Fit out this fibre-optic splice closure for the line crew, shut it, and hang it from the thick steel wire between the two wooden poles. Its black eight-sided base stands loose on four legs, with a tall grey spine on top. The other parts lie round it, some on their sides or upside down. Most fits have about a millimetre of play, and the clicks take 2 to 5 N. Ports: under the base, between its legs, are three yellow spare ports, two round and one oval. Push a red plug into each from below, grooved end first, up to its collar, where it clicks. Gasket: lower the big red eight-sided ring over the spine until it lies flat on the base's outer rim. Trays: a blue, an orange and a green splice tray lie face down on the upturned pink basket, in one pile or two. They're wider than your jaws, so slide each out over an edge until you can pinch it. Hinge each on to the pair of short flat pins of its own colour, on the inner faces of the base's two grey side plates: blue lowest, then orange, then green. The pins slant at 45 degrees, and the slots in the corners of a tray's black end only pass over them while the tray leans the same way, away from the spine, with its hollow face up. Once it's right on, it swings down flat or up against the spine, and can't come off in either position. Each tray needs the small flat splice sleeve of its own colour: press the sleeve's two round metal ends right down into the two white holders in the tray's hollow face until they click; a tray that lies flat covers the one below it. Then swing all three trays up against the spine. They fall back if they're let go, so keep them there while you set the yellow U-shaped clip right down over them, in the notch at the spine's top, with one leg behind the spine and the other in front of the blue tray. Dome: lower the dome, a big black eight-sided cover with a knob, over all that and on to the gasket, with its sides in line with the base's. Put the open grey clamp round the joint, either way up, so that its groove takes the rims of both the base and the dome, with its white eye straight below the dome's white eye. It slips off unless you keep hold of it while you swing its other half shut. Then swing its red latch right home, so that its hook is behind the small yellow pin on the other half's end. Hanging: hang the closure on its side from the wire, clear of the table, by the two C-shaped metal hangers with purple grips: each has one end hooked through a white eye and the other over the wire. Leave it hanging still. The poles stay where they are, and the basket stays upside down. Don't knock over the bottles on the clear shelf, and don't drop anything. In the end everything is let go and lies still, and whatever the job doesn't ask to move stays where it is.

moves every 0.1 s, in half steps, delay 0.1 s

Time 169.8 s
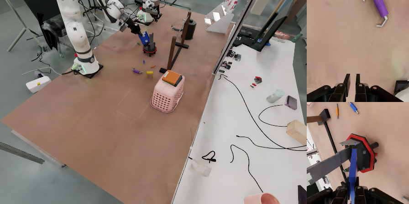C555 R483680569573566483448570548012e397552506 L516677640512596524410500544014e484546720

R512518493
R508510497
R506510496
R508512497
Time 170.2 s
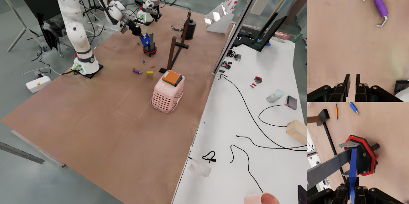C555 R485683568573566483448570548012e399552507 L516677640512596524410500544014e484546720

R509512495
R509510495
R505506498
R502504501
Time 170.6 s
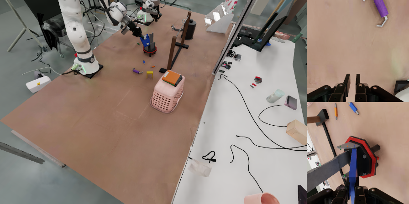C555 R486684567573566483448570548012e401553507 L516677640512596524410500544014e484546720

hold
hold
hold
hold
hold
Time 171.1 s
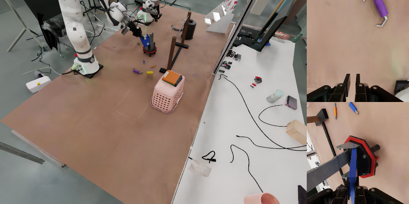C555 R486685567573566483448570548012e401553508 L516677640512596524410500544014e484546720

hold
R496506503493502490490
R493512506484502482490
R488518512480500477490
R490516513482500478490
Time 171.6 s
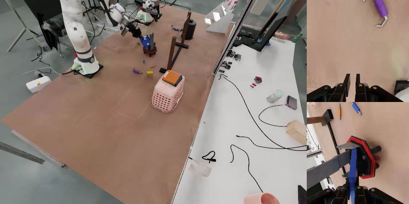C555 R485686567577560479452576544012e403555510 L516677640512596524410500544014e484546720

R493516510482500481490
R493518510482500481490
R493518510482500478490
R494518508482500478490
